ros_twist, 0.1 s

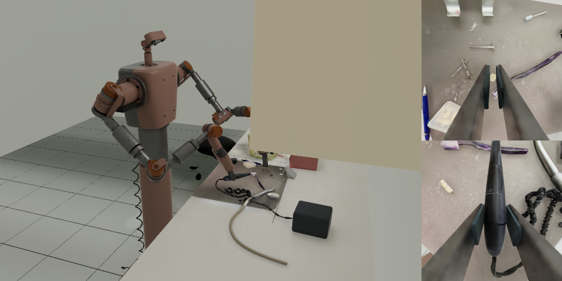R 477 -78 63, 35 27 -90, 60 -80 0, 28. L 597 128 59, 16 -17 -97, 2 -98 18, 8. Camera 941 -1680 859, -32 88 -34, 94 34 0

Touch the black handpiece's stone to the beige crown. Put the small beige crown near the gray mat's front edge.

right_twist: {linear: {x: 0.000, y: 0.000, z: 0.000}, angular: {x: 0.00, y: 0.00, z: 0.00}}
right_gripper: {position: 0.000}
left_twist: {linear: {x: 0.002, y: -0.147, z: 0.016}, angular: {x: -0.47, y: -0.02, z: 0.75}}
left_gripper: {position: 0.000}
